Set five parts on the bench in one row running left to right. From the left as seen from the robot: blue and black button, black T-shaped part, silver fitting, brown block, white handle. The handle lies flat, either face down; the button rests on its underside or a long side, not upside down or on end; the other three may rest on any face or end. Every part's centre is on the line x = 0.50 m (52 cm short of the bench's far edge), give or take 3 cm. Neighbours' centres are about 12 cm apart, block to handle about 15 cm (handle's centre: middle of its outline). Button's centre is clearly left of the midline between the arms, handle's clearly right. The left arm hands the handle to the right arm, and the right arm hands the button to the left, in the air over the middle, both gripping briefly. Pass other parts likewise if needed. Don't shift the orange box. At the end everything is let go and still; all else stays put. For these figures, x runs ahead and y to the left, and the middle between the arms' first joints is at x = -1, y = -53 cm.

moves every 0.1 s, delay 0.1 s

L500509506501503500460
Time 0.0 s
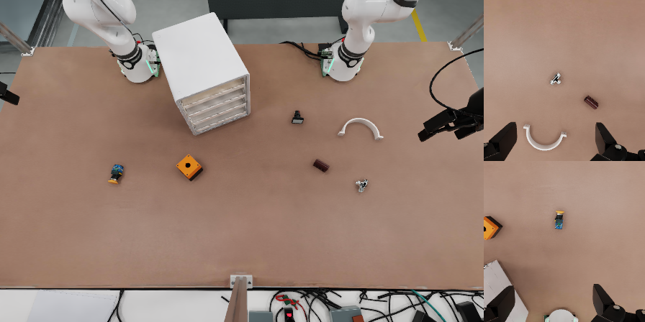C570 R348611329505599512400505502089e356566435 L614625311496600495400496492090e620567434

L500517513502505500460
L499537528505512500460
L498552541506517499468
L498563552507521499482
L497568560507523499492
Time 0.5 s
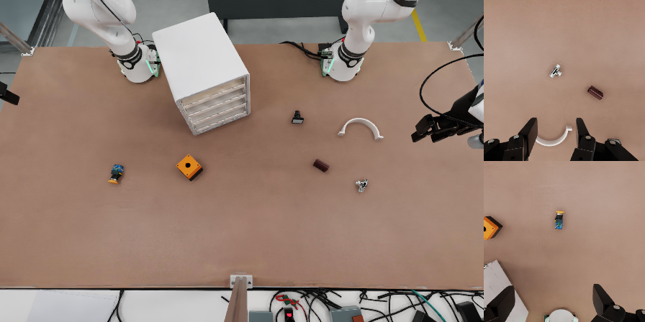C570 R348611329505599512400505502089e356566435 L614636317497600502400497503044e620566435

L497569564506523498500
L498568566506524498500
L499568566505524496500
L501568565505525495500
L501568563505525495500
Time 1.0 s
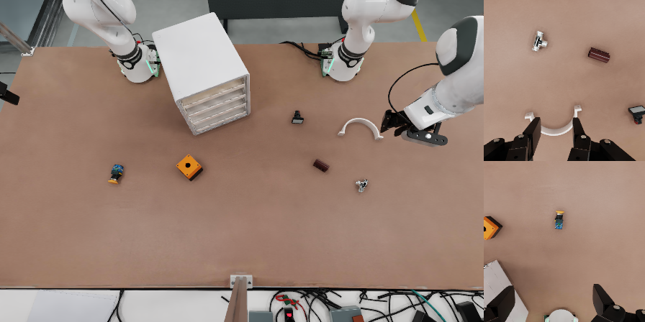C570 R348611329505599512400505502089e356566435 L612664337500599514405496531040e619564443

L501567562505525494500
L502567561505525494500
L502567560504525494500
L502566559504526494500
L502566559504526493500
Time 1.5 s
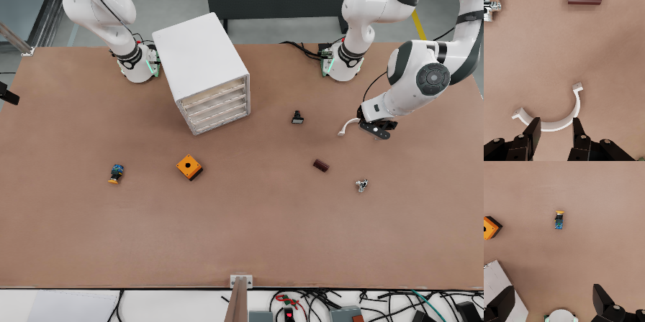C570 R348611329505599512400505502089e356566435 L612691359512597522418497557040e618564446

L502560553503524493500
L501556547503522494500
L500544535502517496500
L500534525501513497500
L500519513500508498500
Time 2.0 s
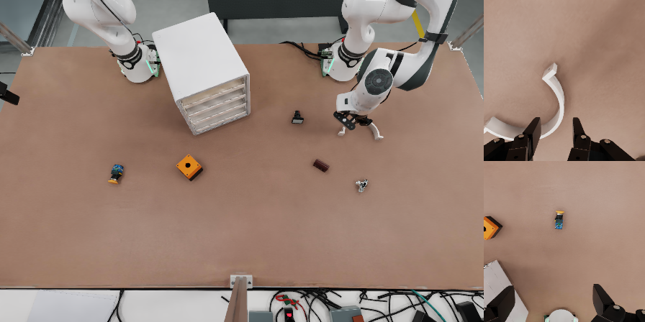C570 R348611329505599512400505502089e356566435 L612713378525594523436498577040e616564444

L500509504499504498500
L500502500
hold
L500499498
hold
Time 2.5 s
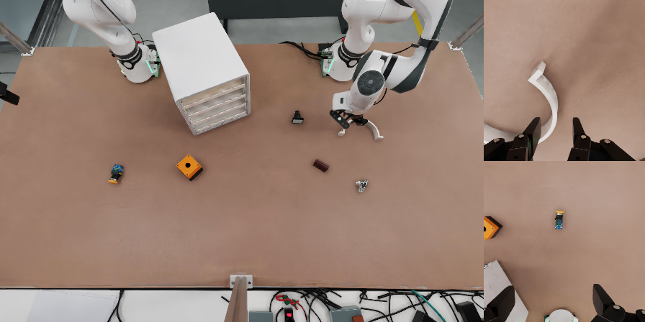C570 R348611329505599512400505502089e356566435 L612716380527594522440498580040e616565442

hold
hold
hold
hold
hold
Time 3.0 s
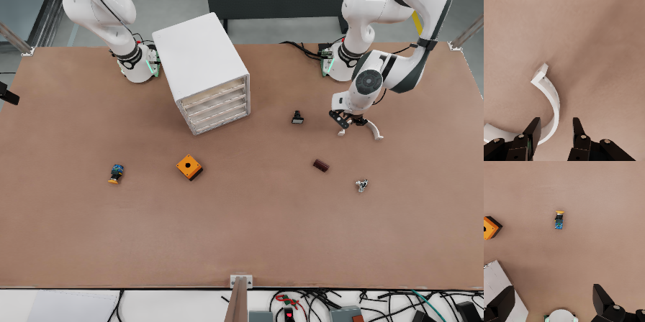C570 R348611329505599512400505502089e356566435 L612716379528594521440500580040e616565442

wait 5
L505509501
L509519502500499500500
L512529505
L513537507
L512537506502498501500
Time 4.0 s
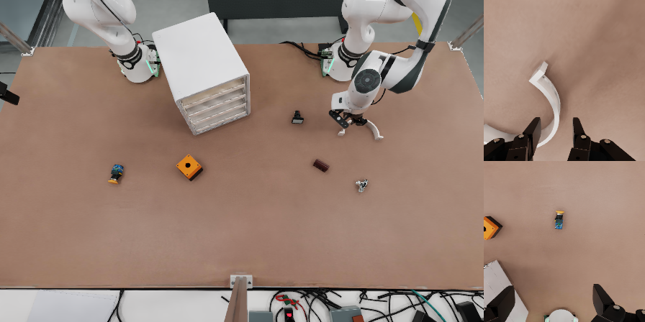C570 R348611329505599512400505502089e356566435 L614720380529594519441502580040e616565441

L509534505503498501500
L506524502503498501500
L504516499
L503509497
L503506495
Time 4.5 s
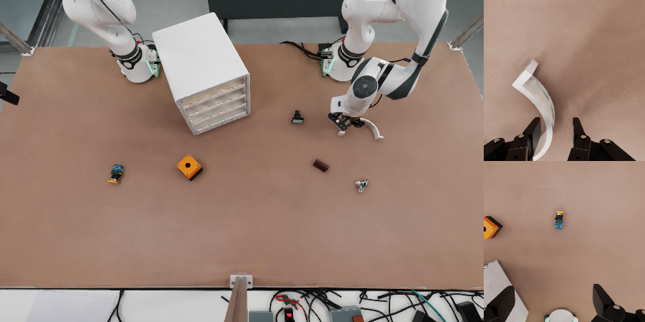C570 R348611329505599512400505502089e356566435 L615728383528594521440500580040e617567433

L504505494
L504505494
L503505495501499500460
L502505497501500500460
L501504499501500500462
L500503500501500500477
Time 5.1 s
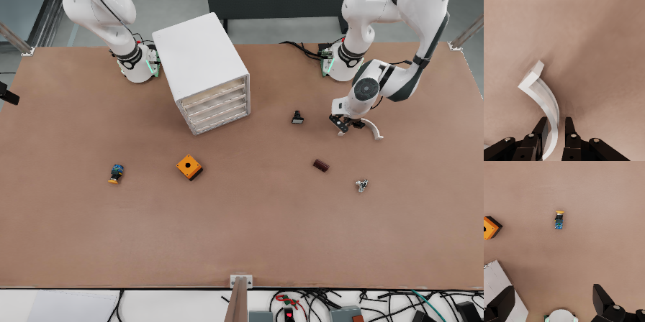C570 R348611329505599512400505502089e356566435 L616729382527594521439500579016e617568431

L499501500500500500492
L500501502500500500492
L500501502500500500493
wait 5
R509505499499499500460 L499490502
R517510498498499500460 L499480502
